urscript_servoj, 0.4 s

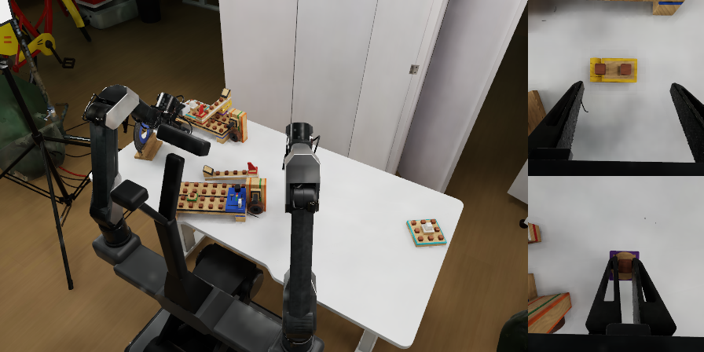R joints 29 123 -93 26 -6 9, 436 -105 134, 57 20 -80, 32 -95 0, 12. L joints 7 111 -54 -3 -5 5, 413 364 84, 62 -2 -78, 0 -100 3, 89. Camera -457 -517 1042, 61 38 -69, 53 -85 0
servoj([0.5085, 2.1519, -1.6310, 0.4469, -0.0975, 0.1638]) # right
rq_move(221) # right
servoj([0.1156, 1.9406, -0.9461, -0.0594, -0.0845, 0.0805]) # left
rq_move(14) # left

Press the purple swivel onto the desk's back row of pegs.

servoj([0.6660, 2.1925, -1.7162, 0.4986, -0.1608, 0.2598]) # right
rq_move(255) # right
servoj([0.1518, 1.9851, -0.9504, -0.1147, -0.0963, 0.1219]) # left
rq_move(11) # left
